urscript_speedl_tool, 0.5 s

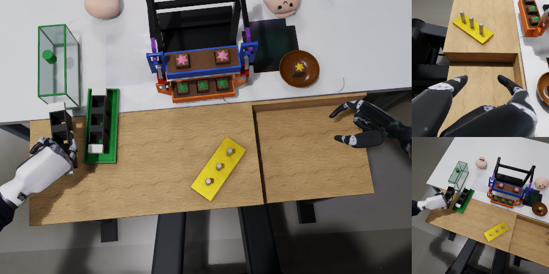R 285 843 222, -74 67 -10, -12 2 99, 41, tips -4 91 169, -5 150 186, -15 93 120, -33 96 122, -55 97 120. L -326 872 200, -13 51 85, 97 -10 20, 35, tips -1 107 159, -1 165 168, 8 104 106, 27 105 107, 46 109 109. Camera 1014, 0 97 23, 100 0 0

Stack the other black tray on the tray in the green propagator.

speedl(in_tool([0.000, 0.000, 0.000, 0.00, 0.00, 0.00]), a=5) # right
rq_move(120) # right
set_thumb([0.000, 0.000, 0.000]) # right
set_index([0.000, 0.000, 0.000]) # right
set_middle([0.000, 0.000, 0.000]) # right
set_ring([0.000, 0.000, 0.000]) # right
set_little([0.000, 0.000, 0.000]) # right
speedl(in_tool([0.024, 0.096, 0.063, -0.23, -0.02, 0.12]), a=5) # left
rq_move(255) # left
set_thumb([0.000, 0.000, 0.000]) # left
set_index([0.000, 0.000, 0.000]) # left
set_middle([0.000, 0.000, 0.000]) # left
set_ring([0.000, 0.000, 0.000]) # left
set_little([0.000, 0.000, 0.000]) # left
